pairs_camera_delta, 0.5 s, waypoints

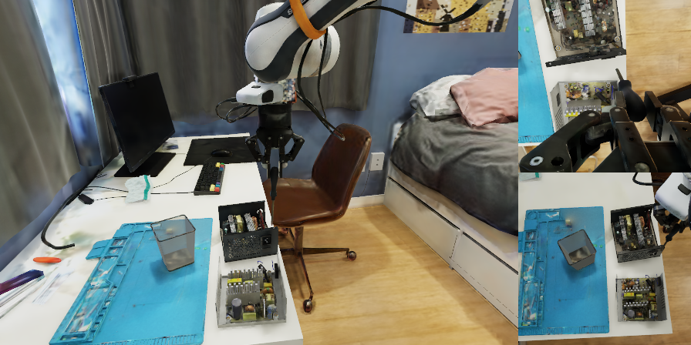R 37 -1 697, 1 92 39, 100 -3 3, 20. Camera 535, -2 -92 -40

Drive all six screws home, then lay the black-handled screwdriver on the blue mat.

position x=-1 y=-7 z=+2 rotation rx=+0.3 ry=-0.6 rz=-0.7 grip=-20
